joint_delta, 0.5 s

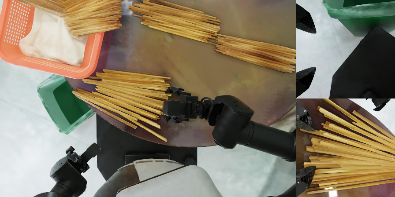R joints 158 -126 -115 -135 -13 58 28, 232 -62 7, 4 47 -88, 100 -8 0, 77. L joints 38 31 -25 -93 -16 47 -11, -35 335 -249, -3 10 -99, -78 -62 -4, 76. Camera 295 34 1040, -4 -3 -100, -1 -100 3

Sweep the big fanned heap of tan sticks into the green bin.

R482424514512507568491499 L500500500500500500500501
